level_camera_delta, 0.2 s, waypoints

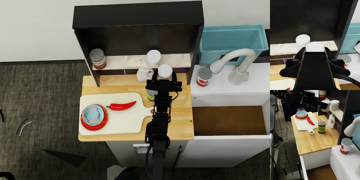R 37 755 361, 10 33 94, 99 -1 -11, 43. Camera 937, -6 92 39, 100 7 0

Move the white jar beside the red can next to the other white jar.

R529505519499508501457
